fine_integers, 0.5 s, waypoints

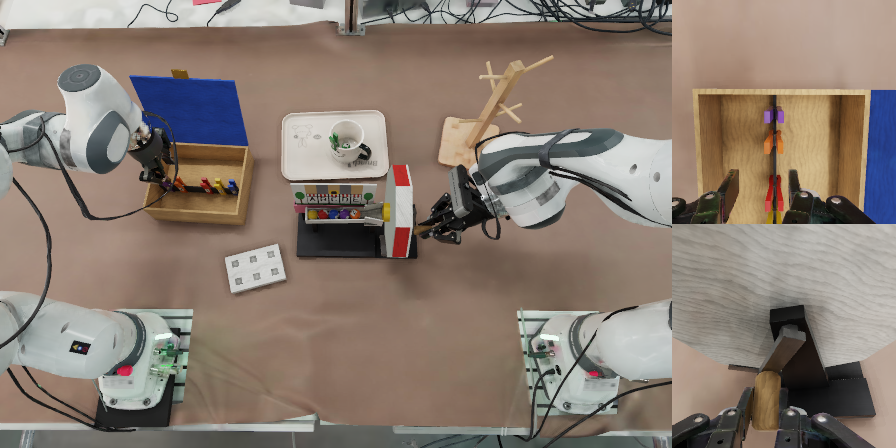R 263 -180 106, -16 67 -72, 97 -1 -22, 23. L 407 459 151, 0 -1 -100, 100 -5 0, 42. Camera -43 27 1046, 32 1 -95, 0 -100 -1
26342,-17961,10586,-18045,-16303,-4762,2254,40692,45883,15072,22740,21613,-71,4175

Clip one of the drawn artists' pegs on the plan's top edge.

28697,-18166,9925,-18056,-16539,-5104,26,40935,46487,12297,22965,21499,34,4159
